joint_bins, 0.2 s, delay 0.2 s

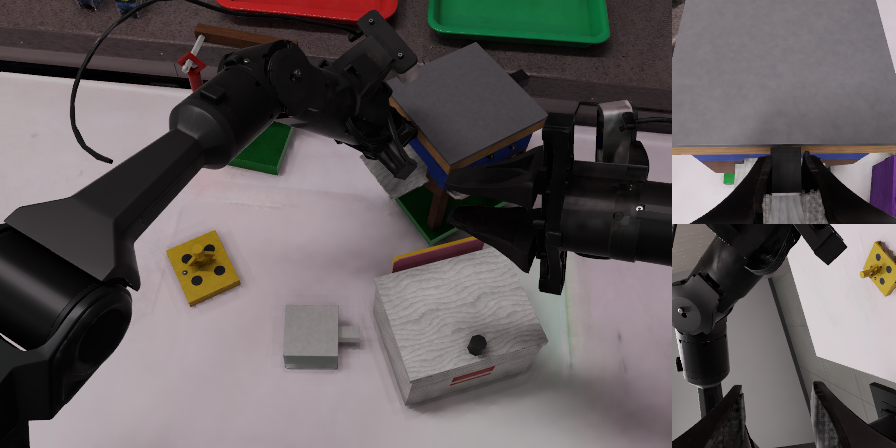R joints 7 83 -60 79 63 2, 302 -54 308, 25 92 -29, -30 -21 -93, 35. L joints -25 118 -101 -34 41 47, 467 -4 182, 41 -56 -72, -80 -60 1, 16. Camera 2 15 752, 51 6 -86, 11 -99 0

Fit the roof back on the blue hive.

128 128 128 128 128 128 92 128 128 128 128 127 128 87
